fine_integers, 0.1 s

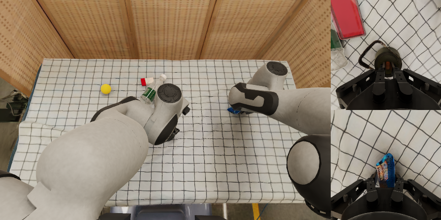R 594 -362 20, 0 0 -100, -86 -51 0, 45. L 460 1 74, 0 1 -100, -68 -73 -1, 13. Camera 218 11 858, 38 -1 -92, 3 -100 2
59450,-36198,2046,-27301,15522,-51,4451,45972,113,7399,-29139,11426,53,1334

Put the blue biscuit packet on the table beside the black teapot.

59440,-36186,2530,-27298,15540,-44,4390,45935,10,7103,-29196,11426,48,8
